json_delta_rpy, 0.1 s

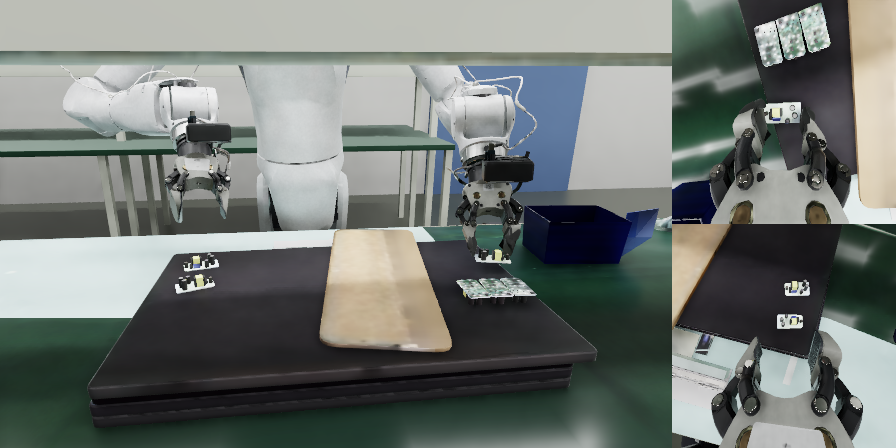R 381 -164 132, 72 17 -67, 28 -96 6, 69. L 482 304 90, 61 -11 -79, -26 -96 -6, 44. Camera 1114 -11 353, -94 10 -31, 10 99 0

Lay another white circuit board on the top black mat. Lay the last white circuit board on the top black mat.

{"right": {"grip": 0.58}, "left": {"position": {"x": -2.2, "y": -7.4, "z": -5.2}, "rotation": {"roll": -0.2, "pitch": -0.1, "yaw": -0.1}, "grip": 0.00}}
